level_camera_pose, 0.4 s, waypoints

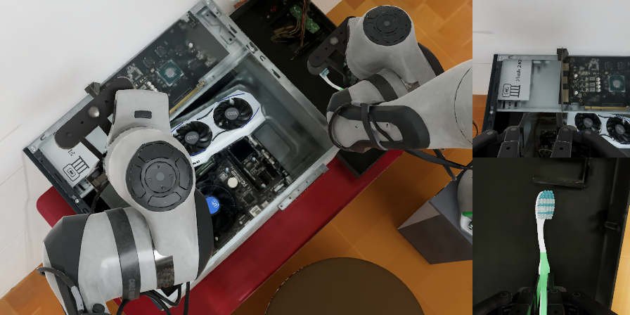R 235 1219 363, 5 100 -2, 69 -2 72, 11. L -174 957 210, -28 91 30, 73 0 69, 35. Camera 1250, 0 98 20, 100 0 0
R559805341505600498569498572011 L457739302472591530573500569035

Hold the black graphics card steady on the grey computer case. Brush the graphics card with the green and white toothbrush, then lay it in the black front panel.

R558805340504600497569499572000 L456739303472591530572500569035
